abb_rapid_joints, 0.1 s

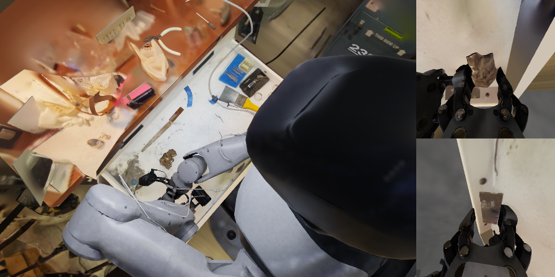R joints -55 -102 18 -50 9 10 25, 254 318 33, 0 87 -49, 0 -49 -87, 53. L joints 162 78 -94 -124 17 23 -11, 164 257 16, -1 0 -100, -100 6 1, 48. Camera 177 117 1073, 12 -13 -98, -74 -68 0
T_ROB_R: MoveAbsJ [-55.2,-102.3,18.0,-49.9,9.1,9.8,25.1], vmax, fine, tool0;
T_ROB_R: g_MoveTo 53.2;
T_ROB_L: MoveAbsJ [162.0,78.4,-94.1,-124.2,16.6,23.0,-11.2], vmax, fine, tool0;
T_ROB_L: g_MoveTo 48.1;

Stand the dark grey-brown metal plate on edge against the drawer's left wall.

T_ROB_R: MoveAbsJ [-55.0,-102.1,17.7,-50.9,9.4,10.5,25.1], vmax, fine, tool0;
T_ROB_R: g_MoveTo 60.7;
T_ROB_L: g_MoveTo 4.6;
